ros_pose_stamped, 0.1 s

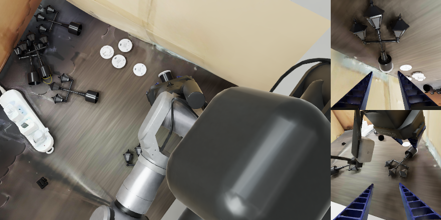R 137 -142 67, 85 32 -43, 27 -95 -17, 53. L 289 -173 60, 32 -31 -90, 59 81 -7, 53. Camera 138 43 1121, 10 -14 -98, -80 -60 0
right_pose: {position: {x: 0.1372, y: -0.1425, z: 0.0671}, orientation: {x: -0.841, y: -0.072, z: -0.516, w: 0.143}}
right_gripper: {position: 0.0534}
left_pose: {position: {x: 0.2887, y: -0.1733, z: 0.0600}, orientation: {x: 0.293, y: 0.929, z: -0.104, w: 0.203}}
left_gripper: {position: 0.0525}

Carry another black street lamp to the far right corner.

right_pose: {position: {x: 0.1375, y: -0.1425, z: 0.0670}, orientation: {x: -0.841, y: -0.072, z: -0.516, w: 0.144}}
right_gripper: {position: 0.0535}
left_pose: {position: {x: 0.2901, y: -0.1749, z: 0.0551}, orientation: {x: 0.282, y: 0.932, z: -0.115, w: 0.197}}
left_gripper: {position: 0.0533}
